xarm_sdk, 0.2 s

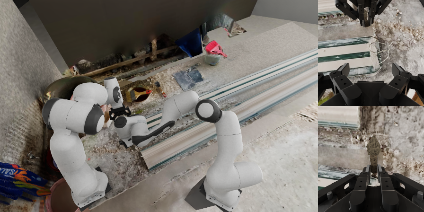R 265 189 55, 6 -1 -100, -57 82 -4, 14. L 397 249 108, -42 -14 -90, -33 94 0, 85. Camera -185 -21 1215, 54 1 -84, 2 -100 0
right.set_servo_cartesian([264.9, 188.8, 55.5, -177.7, 2.6, -145.0])
right.set_gripper_position(140)
left.set_servo_cartesian([397.1, 249.4, 107.7, 179.7, -26.1, -160.7])
left.set_gripper_position(850)

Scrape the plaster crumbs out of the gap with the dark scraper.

right.set_servo_cartesian([276.5, 175.5, 58.6, -179.8, 3.1, -146.2])
right.set_gripper_position(5)
left.set_servo_cartesian([397.0, 249.2, 107.8, 179.8, -26.1, -160.7])
